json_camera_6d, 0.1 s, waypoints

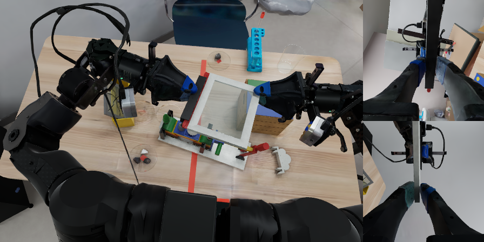R 144 -52 495, -100 -6 -4, 7 -55 -84, 6. L 22 -54 487, 91 38 -19, -5 55 83, 12. Camera 863, 0 -39 -92
{"right": {"position": [0.144, -0.052, 0.495], "rotation": [-0.034, 0.836, -0.548, 0.067, -0.545, -0.836], "gripper": 0.006}, "left": {"position": [0.022, -0.054, 0.487], "rotation": [-0.419, 0.746, -0.518, -0.053, 0.549, 0.834], "gripper": 0.012}}

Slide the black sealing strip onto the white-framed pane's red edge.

{"right": {"position": [0.144, -0.052, 0.492], "rotation": [-0.029, 0.838, -0.545, 0.072, -0.542, -0.837], "gripper": 0.000}, "left": {"position": [0.022, -0.056, 0.488], "rotation": [-0.406, 0.751, -0.520, -0.043, 0.553, 0.832], "gripper": 0.000}}
